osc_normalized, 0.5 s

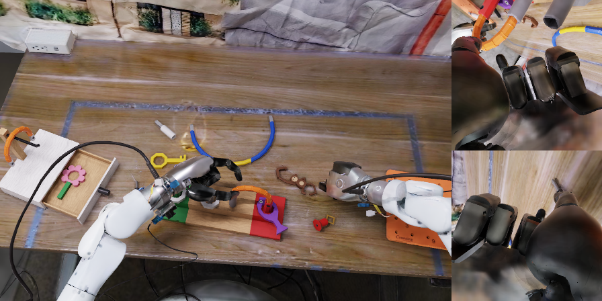R 533 -296 54, 46 -20 -87, -40 -92 0, 26, tips 0 -143 243, -1 -179 243, 9 -146 145, 33 -145 138, 48 -147 128. L 464 -23 158, -10 -86 -50, 99 -12 1, 29, tips -37 150 232, -36 187 231, -13 155 133, 7 158 128, 24 168 121. Camera -8 -32 1105, 51 4 -86, 8 -100 0

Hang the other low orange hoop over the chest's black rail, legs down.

[0.000, 0.000, 0.000, 0.000, 0.000, 0.000, 0.38, 0.000, 0.000, 0.000, 0.000, 0.000, 0.000, 0.000, 0.000, 0.000, 0.000, 0.000, 0.000, 0.000, 0.000, 0.000, -0.006, -0.078, -0.045, 0.000, 0.000, 0.000, 0.33, 0.000, 0.000, 0.000, 0.000, 0.000, 0.000, 0.000, 0.000, 0.000, 0.000, 0.000, 0.000, 0.000, 0.000, 0.000]
